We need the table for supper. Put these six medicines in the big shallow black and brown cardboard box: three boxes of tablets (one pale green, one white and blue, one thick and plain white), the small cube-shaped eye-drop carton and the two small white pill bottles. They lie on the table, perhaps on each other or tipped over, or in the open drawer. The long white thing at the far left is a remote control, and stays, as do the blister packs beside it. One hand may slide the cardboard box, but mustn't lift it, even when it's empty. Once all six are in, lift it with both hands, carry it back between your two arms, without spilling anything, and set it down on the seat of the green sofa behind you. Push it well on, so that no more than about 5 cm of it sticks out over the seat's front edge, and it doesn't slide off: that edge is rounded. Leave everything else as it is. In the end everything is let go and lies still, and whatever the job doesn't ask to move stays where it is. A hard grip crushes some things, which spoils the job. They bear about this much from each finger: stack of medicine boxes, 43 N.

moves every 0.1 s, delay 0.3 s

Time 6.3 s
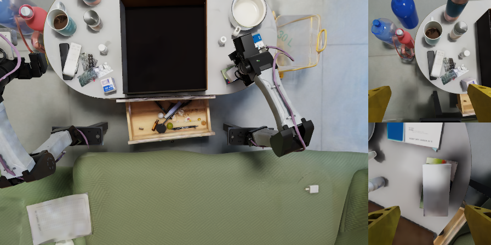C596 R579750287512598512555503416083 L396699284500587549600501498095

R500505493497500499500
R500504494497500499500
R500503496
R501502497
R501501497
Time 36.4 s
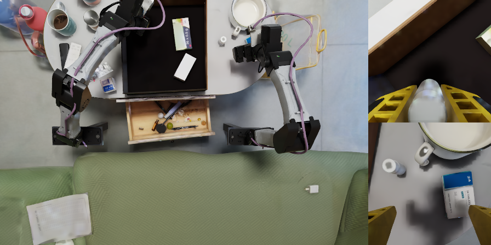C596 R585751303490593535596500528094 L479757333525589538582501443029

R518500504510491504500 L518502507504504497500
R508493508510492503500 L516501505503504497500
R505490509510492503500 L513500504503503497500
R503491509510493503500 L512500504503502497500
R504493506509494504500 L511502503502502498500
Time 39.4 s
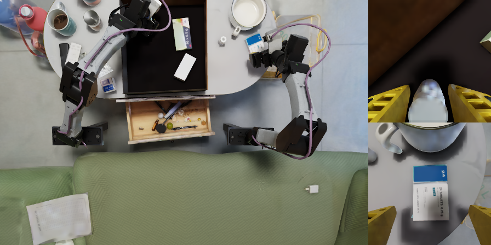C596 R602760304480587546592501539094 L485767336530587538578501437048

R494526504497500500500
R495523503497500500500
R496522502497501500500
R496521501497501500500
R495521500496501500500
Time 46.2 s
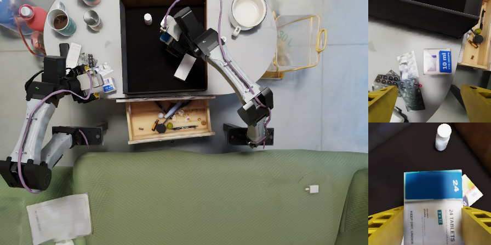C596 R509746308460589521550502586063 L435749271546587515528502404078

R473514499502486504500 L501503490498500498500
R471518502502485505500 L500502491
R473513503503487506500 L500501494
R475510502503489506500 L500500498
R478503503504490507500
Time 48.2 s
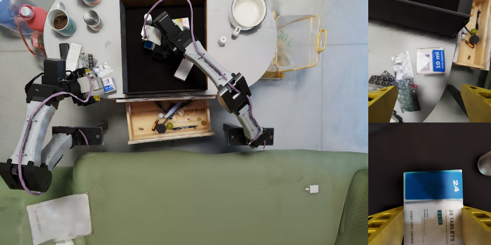C596 R493770308456589511527501596063 L435750268548587513527500404078

R495498499500498503500
R497498500
R498498500
hold
hold
hold
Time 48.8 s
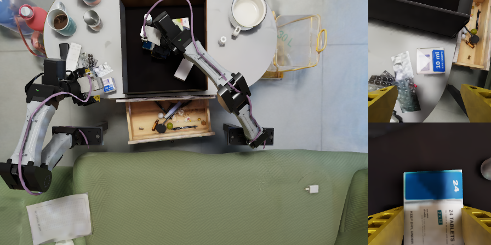C596 R492769307453588510525502597063 L435750268548587513527500404078

hold
hold
hold
R501499500501501499520 L507510502500500500505
R501499500501501499520 L514520505500500500505
R501498500500501499512 L517527507
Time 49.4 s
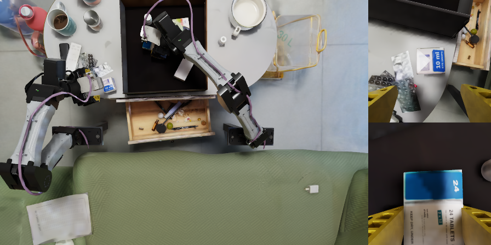C596 R492769307453588510525502597063 L435750268548587513527500404078

R500496502 L517526511
R500496502 L511515513503498500500
R500496502 L509511514504498500500
R500496502 L509510513504498501500
R500496502 L509513510503499501500
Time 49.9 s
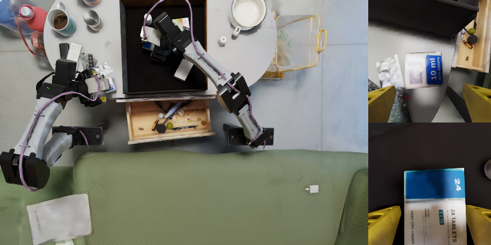C596 R492770307453588509525503597082 L439759267549587509526496403082

R500498501 L506510508503499501500
L505508508503498501500
R501502499 L505506508503498501500
R501502499 L505507507
L505508507
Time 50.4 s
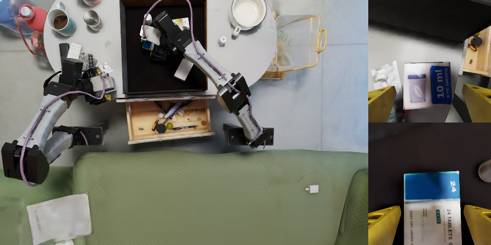C596 R492769308453588511525501597082 L442763269549586511527497404082

L504506506
L504506506
L504506506
L503505505502500501495
L502504504502500502495
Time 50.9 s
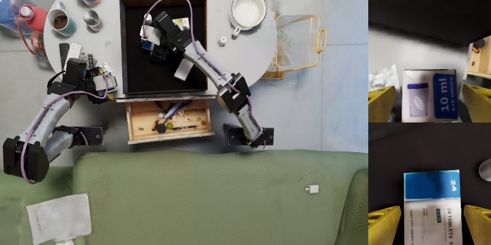C596 R492769307454588511525502597082 L444766270549586512527498404082

L501502504502500501492
L501501503502500501492
L501501503501500501492
L501501503501500502492
L501501503501500501492
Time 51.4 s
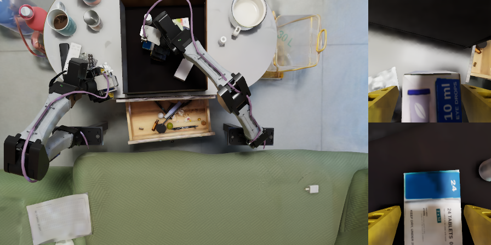C596 R492769307454588511525502597082 L444767271549586512527498404074

L500500503501499501492
L500499503501499500492
L500499502501499500492
L500499501501500500492
L500499501501500500492
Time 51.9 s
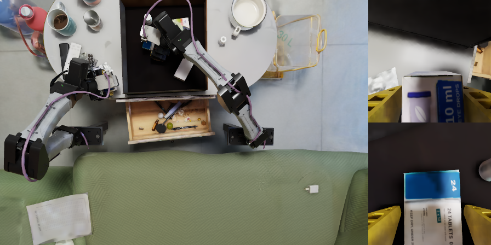C596 R492769307454588511525502597082 L445768271548587513528499404058

L500499500500500500492
L500499500500500500495
L500499500500500500495
L500499500500500500506
hold
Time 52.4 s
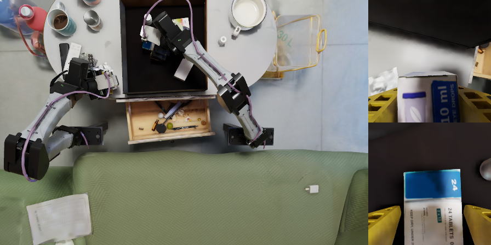C596 R492769307454588510525502597082 L445768271548587513528499404051

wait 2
R499484500 L500485500
R499469500 L500470500
R502445501 L501449501
R505428502 L502434501
R524431500500495499500 L509432499
R544445498498490496500 L515437496496501501500
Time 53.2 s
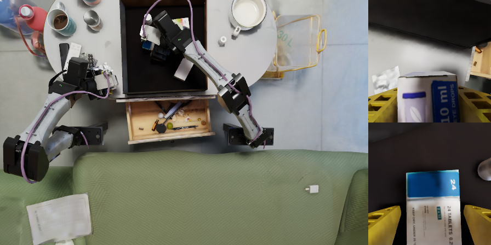C596 R492765307454588510525502597082 L444763272548587514528500404051

R558474494495487492495 L524458496494504502500
R563482497495486493495 L528476500493506502500
R559483496497484495495 L530491503492507502500
R541479491499485498500 L522497504494505502500
R538477490500484499494 L525498507497505501500
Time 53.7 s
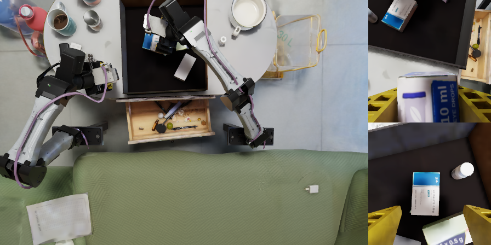C596 R503746311455589508518501598077 L454736276550585516523504403051

R540478492501484500495 L529500510499505500500
R545481493500483500500 L537503514499506500500
R539482494500486500500 L530503514500504500500
R541481496501487501495 L528508516501504499500
R542481494500485500495 L528513516502504498500
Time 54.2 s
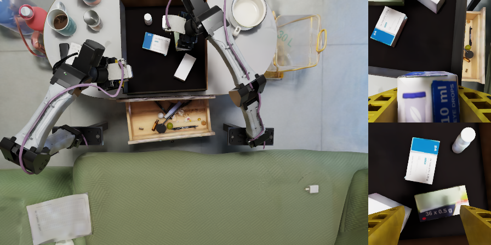C596 R517745311459591500503502600071 L464736278549587506514499401051

R546480493500484500500 L532519517502505498500
R536480492500486501500 L528516515502504498500
R538485493500486501500 L524518515503503497500
R540488493500485501500 L521521515503502497500
R544490493500484500500 L522528515503503497500
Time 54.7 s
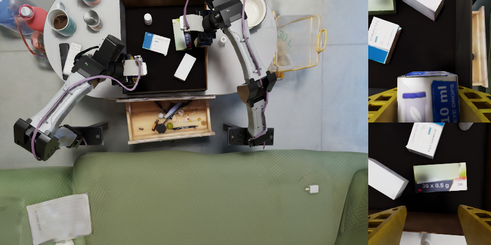C596 R534745312462593494489502599067 L475744281547588501507497400051

R537490492499487500500 L518527511502502498500
R535497491499486500495 L514526508
R531502491499484499495 L510522506501502498500
R529506490499484498500 L509520506
R526505491499485498500 L507520504
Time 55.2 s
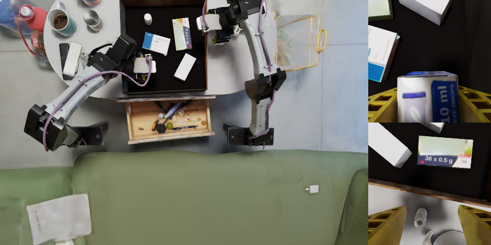C596 R549745314465593491476501597065 L482752284548587501504499400051

R521504491498489498500 L506516502
R519504492498491498500 L504514500
R517506491497492497500 L504514500
R515508491496493497500 L502515500
R515507492497494497500 L502515499
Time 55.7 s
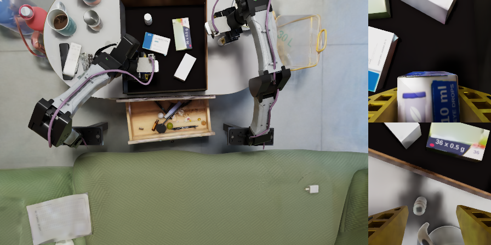C596 R557748314467594488461498592062 L484758286549587501503500400051

R515509492496495498500 L502514499
R515510493496495498500 L502513499
R514508495497495498500 L502513499
R512506496498496498500 L502512499
R510506494497497498500 L502510499
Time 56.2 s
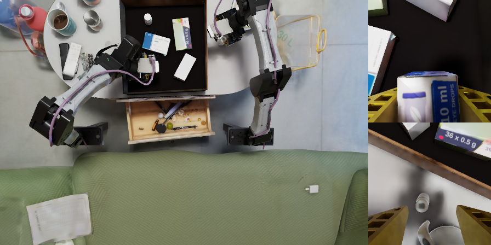C596 R560751313470594485454499589062 L485761286549587502503500400051

R509505494496499498500 L502509499
R508502495497499499500 L501508498
R508501495497500499500 L501508498
R508501495497500499500 L501508498
R507501494496500499500 L501506498
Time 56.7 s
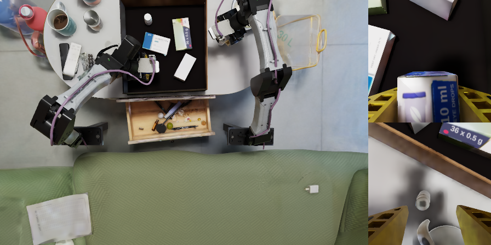C596 R561753313471595485451499587062 L485762286550587502503501400051

R505501494497500499500 L501503498
R502500494497500499500
R501500496
R500500497
hold
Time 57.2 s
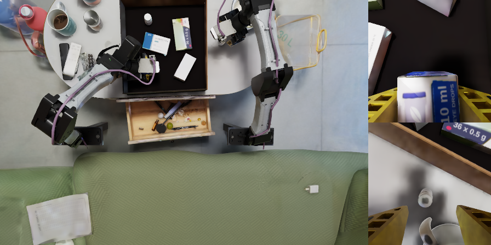C596 R563753313472594483451500587062 L485764286549587501503500400051

hold
hold
hold
hold
hold
